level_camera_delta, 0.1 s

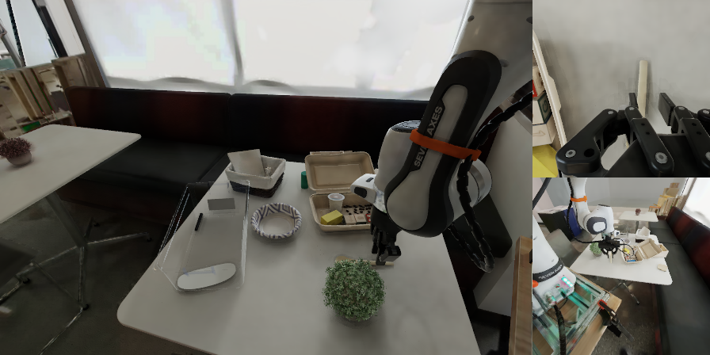R 246 544 439, 0 100 0, -5 0 -100, 32. Camera 580, -3 56 83, 100 6 0

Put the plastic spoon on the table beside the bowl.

R504504502500500500501
